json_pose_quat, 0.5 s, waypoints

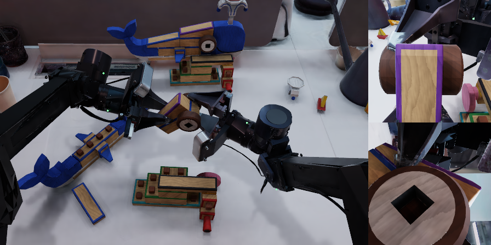R 489 -20 190, 53 85 4, -4 -2 100, 54. L 472 36 182, -3 -96 -28, -100 5 -4, 31. Camera 6 2 707, 64 0 -77, 1 -100 1
{"right": {"position": [0.489, -0.020, 0.190], "rotation": [0.207, 0.183, 0.668, 0.691], "gripper": 0.054}, "left": {"position": [0.472, 0.036, 0.182], "rotation": [0.424, 0.544, -0.586, 0.425], "gripper": 0.031}}

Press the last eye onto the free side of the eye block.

{"right": {"position": [0.489, -0.023, 0.191], "rotation": [0.208, 0.184, 0.666, 0.692], "gripper": 0.059}, "left": {"position": [0.469, 0.033, 0.181], "rotation": [0.427, 0.547, -0.583, 0.423], "gripper": 0.019}}
